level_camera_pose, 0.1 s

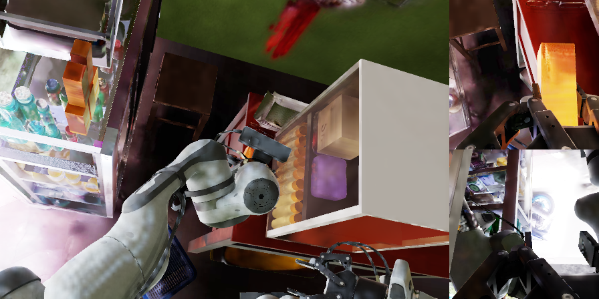R 355 716 -3, -71 64 30, -36 4 -93, 54. L 328 933 293, 23 87 45, 92 -4 -40, 36. Camera 1751, 26 91 32, 96 -27 0
R589679249429564530464504407054 L582733323523587545592496460036

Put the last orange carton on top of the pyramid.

L581731323523585547592497461000
